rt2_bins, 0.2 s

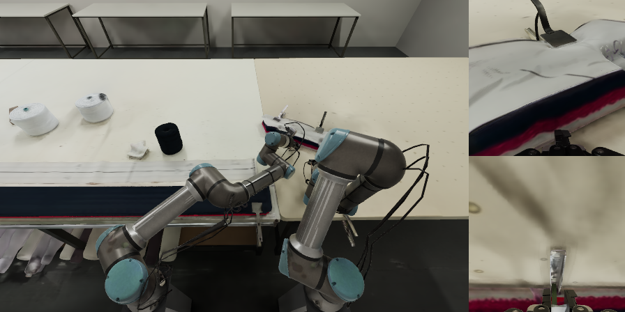R 604 -494 44, 74 -38 -56, 46 89 0, 17. L 777 -399 21, 45 -66 -60, -83 -56 0, 0. Camera -123 8 940, 66 -1 -75, -1 -100 0

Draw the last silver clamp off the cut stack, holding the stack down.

0 128 128 128 128 127 128 255 128 128 128 128 128 128 255
